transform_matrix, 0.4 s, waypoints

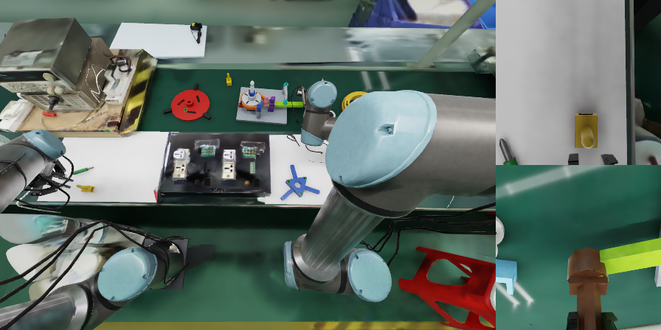R 670 -272 113, 66 -19 -72, 29 96 1, 20. L 268 670 94, 0 0 -100, -100 2 0, 20. Camera 76 1 753, 38 0 -93, 1 -100 0
right matrix: -0.689 0.291 0.664 0.670 0.217 0.957 -0.194 -0.272 -0.691 0.010 -0.722 0.113; gripper: 0.020
left matrix: -0.023 -1.000 0.001 0.268 -1.000 0.023 -0.002 0.670 0.002 -0.001 -1.000 0.094; gripper: 0.020

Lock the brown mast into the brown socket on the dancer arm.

right matrix: -0.718 -0.004 0.696 0.667 0.004 1.000 0.010 -0.274 -0.696 0.010 -0.718 0.113; gripper: 0.000
left matrix: -0.023 -1.000 0.001 0.268 -1.000 0.023 -0.002 0.669 0.002 -0.001 -1.000 0.094
